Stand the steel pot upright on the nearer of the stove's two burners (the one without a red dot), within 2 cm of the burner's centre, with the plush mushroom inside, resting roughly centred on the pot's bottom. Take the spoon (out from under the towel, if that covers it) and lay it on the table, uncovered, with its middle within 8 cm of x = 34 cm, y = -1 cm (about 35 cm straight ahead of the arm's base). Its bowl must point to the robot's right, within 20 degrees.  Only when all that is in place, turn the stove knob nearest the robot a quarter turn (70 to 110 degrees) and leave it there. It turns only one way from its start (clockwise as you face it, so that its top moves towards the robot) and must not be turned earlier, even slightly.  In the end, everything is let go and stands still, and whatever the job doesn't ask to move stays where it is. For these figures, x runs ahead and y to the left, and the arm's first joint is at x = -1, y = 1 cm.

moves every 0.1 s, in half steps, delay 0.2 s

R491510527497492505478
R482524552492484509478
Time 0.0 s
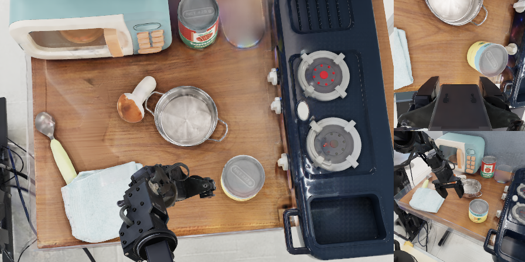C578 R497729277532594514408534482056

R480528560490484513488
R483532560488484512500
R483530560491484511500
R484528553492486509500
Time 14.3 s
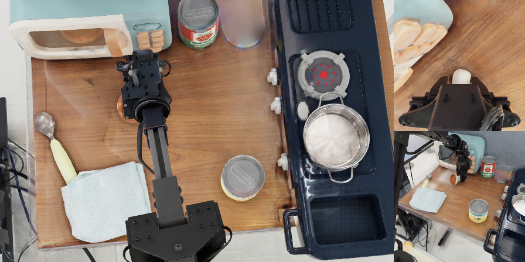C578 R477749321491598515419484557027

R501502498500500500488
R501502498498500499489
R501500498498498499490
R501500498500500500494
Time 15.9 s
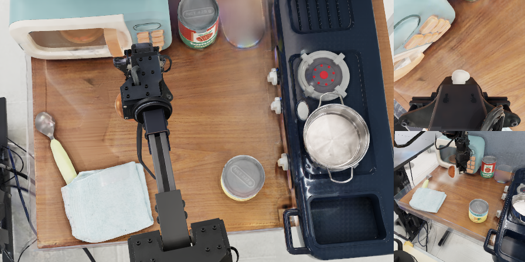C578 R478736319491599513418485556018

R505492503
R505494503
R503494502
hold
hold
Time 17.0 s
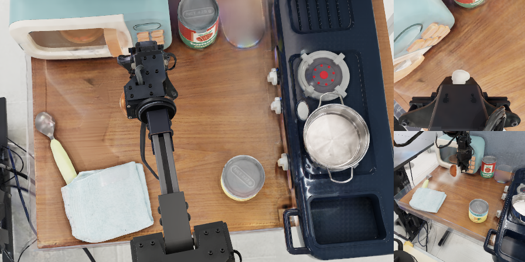C578 R486734318492599514413486548018

R567490477494480499500
R565488481497480498500
R568490480497482498500
R569490479497480498500
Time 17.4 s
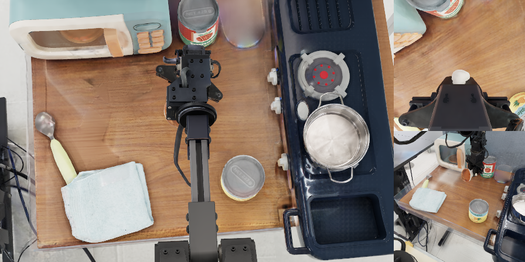C578 R499732315493599511407489536018

R569490479497480498500
R543494486497490498500
R544494489497488498500
R558490486498478496500
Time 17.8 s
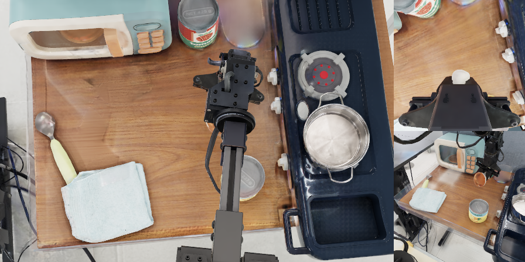C578 R512729312494599509404491527018

R567486486499478497500
R576488483497482498500
R574494482495480497500
R570498481495478497500
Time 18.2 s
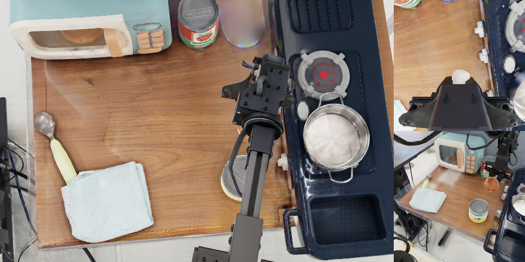C578 R525727308495600506401495509018

R570496481495480497500
R572494481495480497500
R571496482497480498500
R563514484497480498500
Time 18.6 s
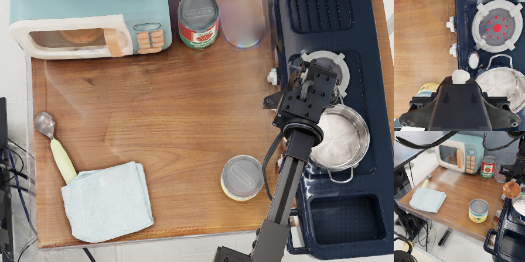C578 R538724306498600504400498495018

R554526488497482498500
R538530490497488498500
R519534495497494501500
R507534497
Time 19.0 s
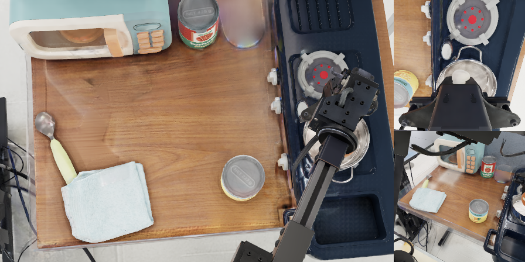C578 R549727303499600502401500484018

R500536496
R499530497
R498530496
R498528496
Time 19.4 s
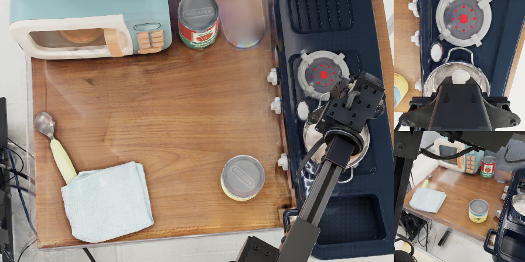C578 R551731303500600504401501483018

R496522495
R498520496
R498522499
R497526498
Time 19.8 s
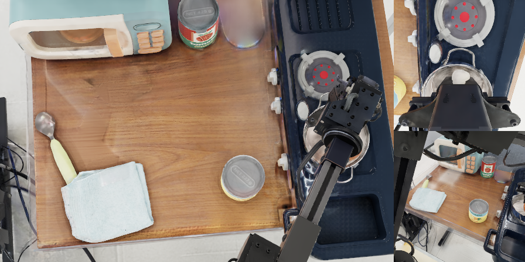C578 R551733303500600504401501483018

R496522495495498504518
R497514498496498502518
R496512500497496501511
R497510498
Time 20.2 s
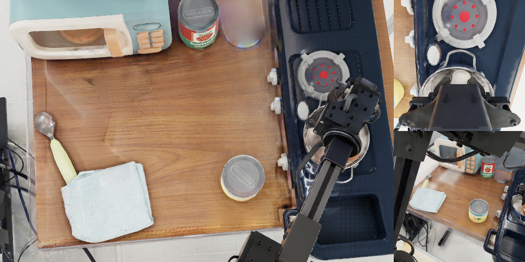C578 R551735303500600503401501483033

R497508498
R497510498
R498508499
R498504499
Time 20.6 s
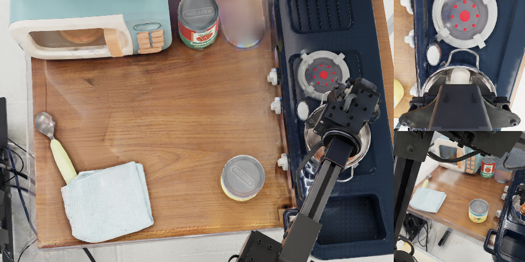C578 R551736303500600503402500483034

hold
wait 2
R500480500502500501500
R502458504
R489438507
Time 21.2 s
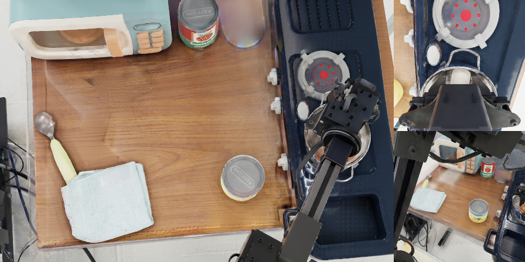C578 R550736303500600502402500482034

R477420512505502499500
R454446507507500500500
R432478501505496503500
R420494496501494505500
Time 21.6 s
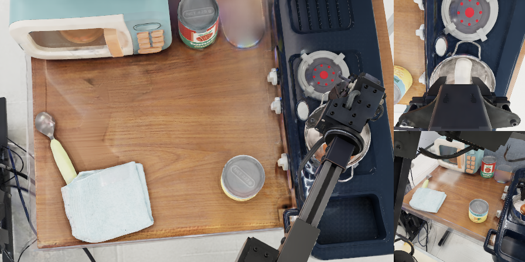C578 R548725302499600502402499482034

R446498500
R445498502505498503500
R432502496504498505500
R421504495503498507500
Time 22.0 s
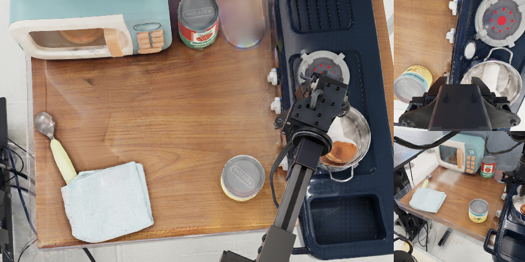C578 R536727301498600500403498478034

R447498503504498505500
R448500501502498504500
R434504497504500505500
R421504495503496507500
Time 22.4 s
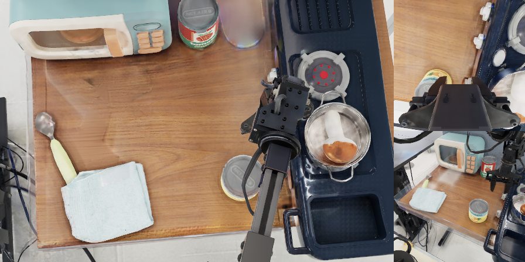C578 R523729300495600499403495475034

R444500499502498504500
R449500500502498504500
R434502497504498505500
R423506496503498507500
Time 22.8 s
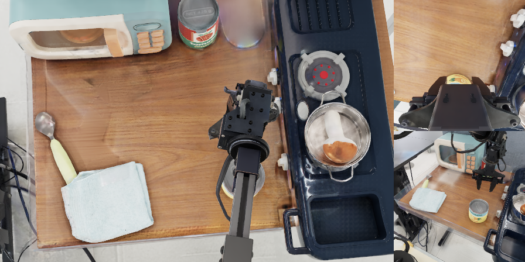C578 R512731299494600498404494471034

R444500499504498505500
R448504497500498504500
R436508494499500506500
R425512492499498506500
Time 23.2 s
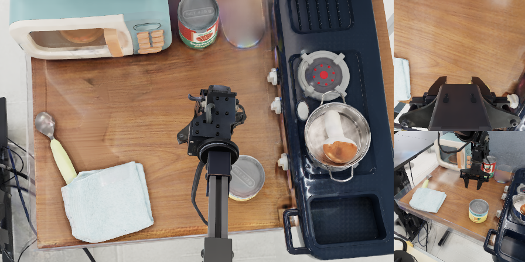C578 R502733298492600498405492468034

R443510494
R443510494500498504500
R432512492499500506500
R424514491499498506500
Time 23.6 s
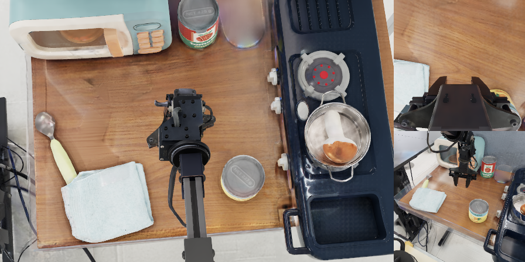C578 R491735297490600498407490466034

R446508493
R447506496500498504500
R431508498501500505500
R421508499501498505500
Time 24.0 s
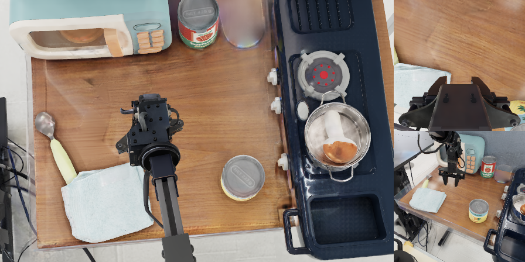C578 R480737295489599496408488463034

R443504498501498505500
R445504497500498507500
R431508498500498507500
R428510496
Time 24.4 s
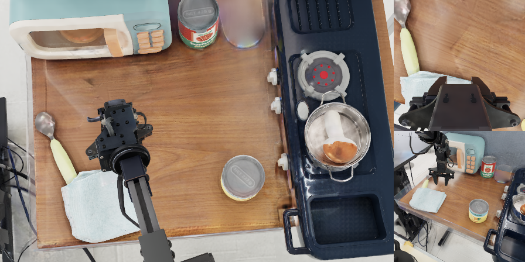C578 R468739294487599495410486460034

R441506493500500504500
R453504497499498506500
R457504498
R460504497
